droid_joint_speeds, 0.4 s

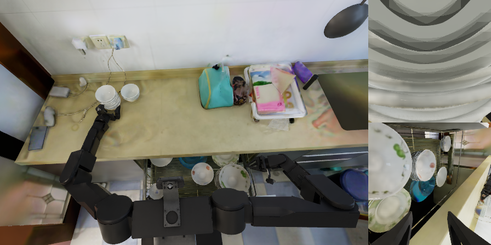R joints -39 97 83 -95 45 -32 -58, 215 -413 3, 4 78 -62, 4 62 78, 45. L joints 48 -47 -54 59 63 -10 4, 655 380 29, 95 -27 -13, -27 -96 -1, 92. Camera -11 -49 1021, 46 -2 -89, -7 -100 -1

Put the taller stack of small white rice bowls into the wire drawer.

[0.00, 0.00, 0.00, 0.00, 0.00, 0.00, 0.00, 0.54, -0.01, 0.00, 0.03, 0.00, 0.00, 0.00, -0.03, 0.48]
